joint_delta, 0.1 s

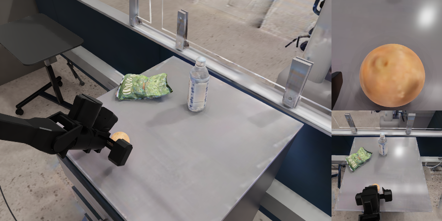R joints 7 103 51 7 0 1, 443 55 47, 69 9 -72, 12 -99 -1, 86. Camera 182 -400 649, 52 50 -69, 70 -72 0

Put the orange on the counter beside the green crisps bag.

R500531511519501496500
